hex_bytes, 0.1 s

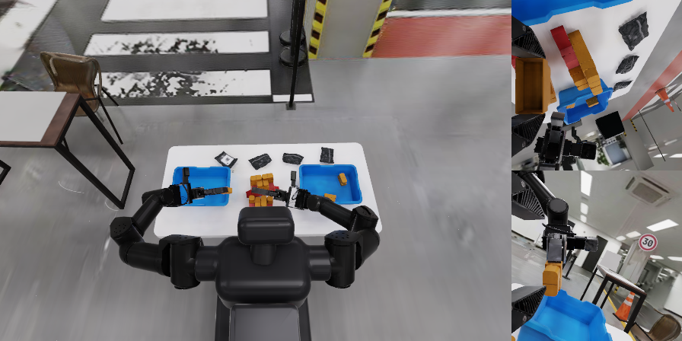R -42 1211 624, -98 -7 19, 2 89 46, 77. L -182 1255 644, 90 34 29, 42 -85 -33, 62. Camera 1437, -2 86 52, 100 2 0

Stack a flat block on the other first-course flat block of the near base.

80080080080080080040380686E83E71C826807CCB
